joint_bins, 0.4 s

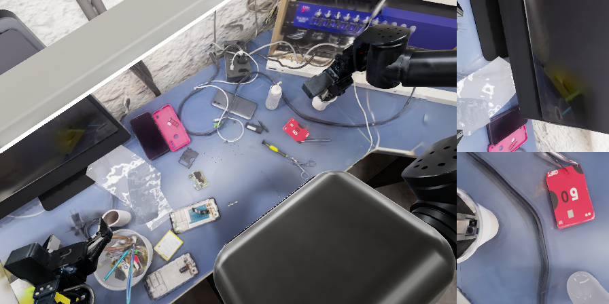R joints -15 -85 49 -108 1 25 54, 316 -471 68, 0 0 -100, 100 -7 0, 16. L joints 24 15 27 -153 6 74 -37, 360 318 222, 79 -24 -57, -28 -96 2, 107. Camera 162 33 853, 22 -15 -96, -58 -82 0

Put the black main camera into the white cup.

128 130 129 130 129 127 127 74 128 128 128 128 128 128 128 255
